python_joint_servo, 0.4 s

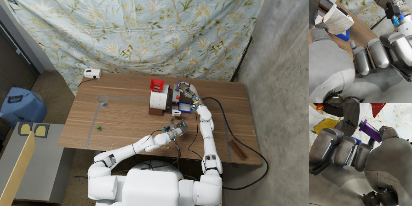R joints -33 -19 -11 -66 15 15 21, 720 -126 274, 20 98 0, -98 20 8, 15, tips -32 -159 231, -31 -184 232, -9 -152 134, 12 -153 130, 32 -157 124. L joints 30 23 64 -112 155 -35 -6, 535 -140 125, 100 5 -7, 4 -99 -10, 60, tips -61 135 229, -60 207 230, -23 155 127, -2 156 126, 18 164 119. Camera -106 5 1329, 54 2 -84, 6 -100 1
right.servo_j([-0.571, -0.338, -0.200, -1.157, 0.265, 0.261, 0.364])
right.gripper.move(0.015)
right.move_thumb(-0.032, -0.159, 0.231)
right.move_index(-0.031, -0.184, 0.232)
right.move_middle(-0.009, -0.152, 0.134)
right.move_ring(0.012, -0.153, 0.130)
right.move_little(0.032, -0.157, 0.124)
left.servo_j([0.524, 0.406, 1.125, -1.950, 2.697, -0.605, -0.097])
left.gripper.move(0.060)
left.move_thumb(-0.061, 0.135, 0.229)
left.move_index(-0.060, 0.207, 0.230)
left.move_middle(-0.023, 0.155, 0.127)
left.move_ring(-0.002, 0.156, 0.126)
left.move_little(0.018, 0.164, 0.119)

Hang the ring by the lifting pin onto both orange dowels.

right.gripper.move(0.000)
left.servo_j([0.480, 0.392, 1.119, -1.876, 2.678, -0.570, -0.069])
left.gripper.move(0.063)
left.move_middle(-0.023, 0.155, 0.128)
